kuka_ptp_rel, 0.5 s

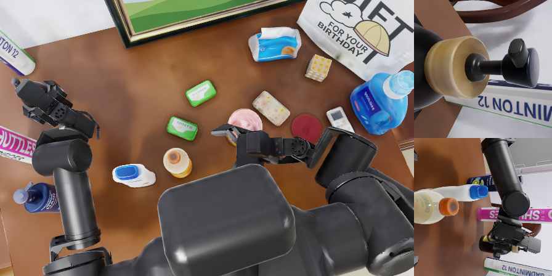R joints 33 -47 8 -158 -18 36 31, 210 -29 232, 25 87 -42, 96 -28 0, 95. L joints -4 17 -1 -107 42 35 57, 512 385 119, 66 56 -50, 64 -77 0, 74. Camera 85 14 1060, 20 -5 -98, -26 -97 0

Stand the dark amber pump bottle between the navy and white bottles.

R: GRIP(95.7)
L: PTP_REL {A1 19.43, A2 6.16, A3 1.51, A4 -26.83, A5 8.17, A6 4.09, A7 4.71}
L: GRIP(32.8)
